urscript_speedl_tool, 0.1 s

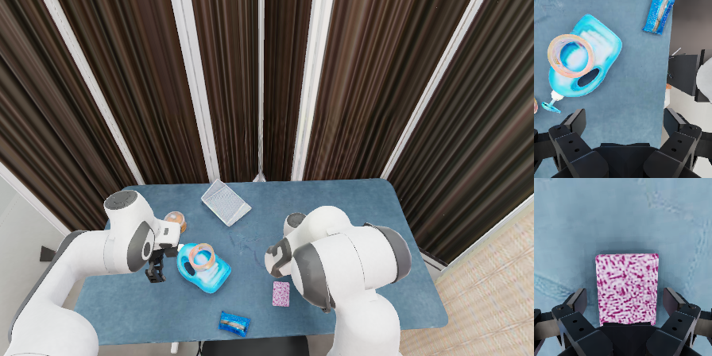R 92 1094 475, 1 100 0, 100 -1 -9, 85. L -328 816 348, 1 100 -4, 6 -4 -100, 85. Camera 1115, -1 76 65, 100 1 0

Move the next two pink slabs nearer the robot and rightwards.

speedl(in_tool([0.000, 0.000, 0.000, 0.00, 0.00, -0.02]), a=5) # right
rq_move(1) # right
speedl(in_tool([0.000, 0.000, 0.000, 0.00, 0.00, 0.00]), a=5) # left
rq_move(0) # left
